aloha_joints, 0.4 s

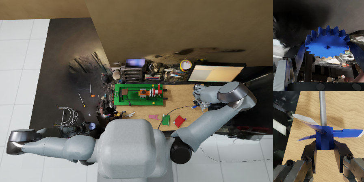R joints -124 -41 25 97 -71 29 -10, 311 -551 228, -5 -30 -95, -39 88 -26, 26. L joints 4 -7 109 -89 146 24 -7, 152 392 99, 20 -47 -86, 91 41 -1, 67. Camera 60 -28 1460, 29 0 -96, -3 -100 -1
[0.070, -0.131, 1.904, -1.547, 2.552, 0.423, -0.118, 0.66, -2.164, -0.722, 0.441, 1.690, -1.243, 0.501, -0.168, 0.26]

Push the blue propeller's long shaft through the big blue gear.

[-0.008, -0.028, 1.849, -1.543, 2.437, 0.470, -0.256, 0.53, -2.124, -0.744, 0.433, 1.628, -1.028, 0.539, -0.077, 0.12]
